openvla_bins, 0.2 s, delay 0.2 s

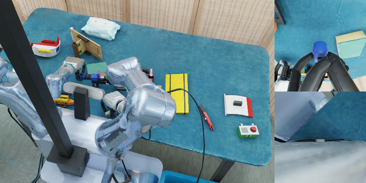R -134 100 1212, -44 72 54, -51 -69 51, 15, tips -5 100 108, -24 112 138, -25 80 84, -39 82 69, -57 80 62. L -257 -69 1281, 49 56 67, 10 -80 59, 23, tips 25 94 113, 55 113 139, 46 80 85, 53 84 62, 67 80 48. Camera 1058, 1 -59 -80

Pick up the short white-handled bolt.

128 129 129 128 128 128 0 128 128 128 128 128 128 128 128 128 128 128 128 128 128 128 128 128 128 128 128 128 0 128 128 128 128 128 128 128 128 128 128 128 128 128 128 128
